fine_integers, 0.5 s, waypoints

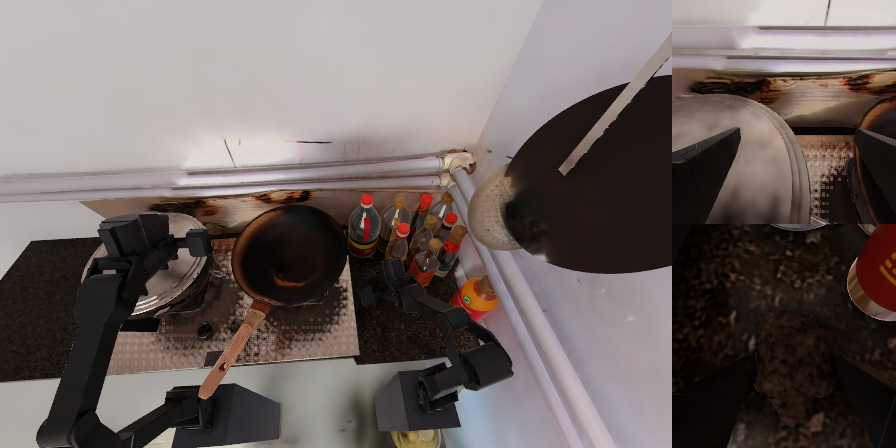R 327 -229 21, 52 14 -84, 25 -97 0, 64. L 357 307 357, 87 0 -49, 0 -100 0, 86. Camera -60 -62 885, 62 -3 -79, -6 -100 -2
32700,-22942,2082,-29228,-3717,-8509,6433,35656,30684,35748,-27082,42,-15871,8600

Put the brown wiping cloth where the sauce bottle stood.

31173,-22959,5483,-29268,-3774,-8333,6526,35662,30685,35738,-27080,43,-15871,8600
